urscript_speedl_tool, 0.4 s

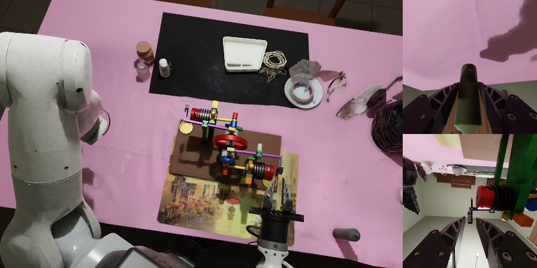R 219 772 120, 17 -7 98, -98 7 17, 20. L -432 818 334, -54 77 33, -48 4 -88, 37. Camera 960, 0 95 33, 100 0 0

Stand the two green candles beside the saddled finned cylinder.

speedl(in_tool([0.000, 0.000, 0.000, 0.00, 0.00, 0.00]), a=5) # right
rq_move(192) # right
speedl(in_tool([0.002, -0.037, -0.002, 0.10, -0.03, 0.13]), a=5) # left
rq_move(255) # left
